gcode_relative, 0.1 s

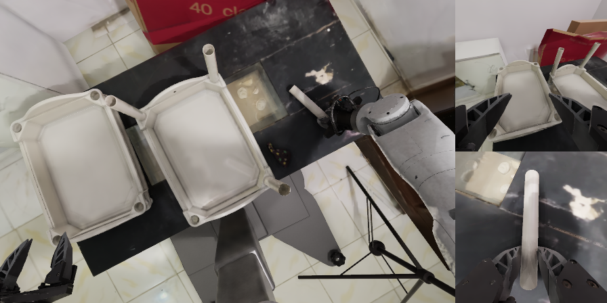R 252 -428 18, 31 14 -94, 39 -92 0, 26. L 255 306 310, 78 -21 -59, -25 -97 1, 68. Camera 251 -82 767, 4 -2 -100, -42 -91 0

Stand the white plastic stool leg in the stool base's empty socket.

T1 G91 G1 X0.6 Y6.4 Z17.3 A0.5 B-0.6 C0.7 S0.0
T2 G91 G1 X2.2 Y-7.6 Z2.9 A-1.1 B0.6 C-1.1 S53.8
